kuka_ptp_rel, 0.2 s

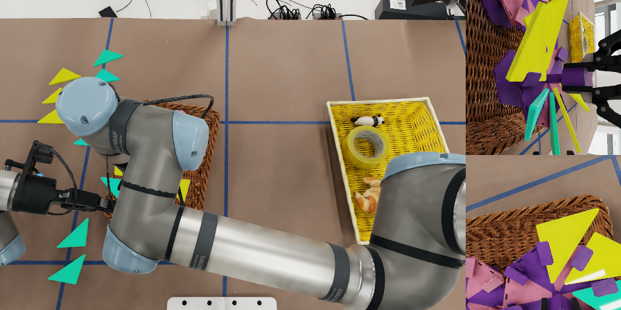R joints 23 -18 69 -100 105 -175, 391 164 159, 0 0 -100, -93 36 0, 27. L joints -34 -98 -85 -198 -125 -98, 317 240 160, -8 -88 -47, -6 -47 88, 30. Camera 189 -19 812, 35 -1 -94, -1 -100 1

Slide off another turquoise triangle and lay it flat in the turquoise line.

R: GRIP(0.2)
L: PTP_REL {A1 0.31, A2 -0.25, A3 0.15, A4 0.19, A5 0.29, A6 0.14}
L: GRIP(30.0)
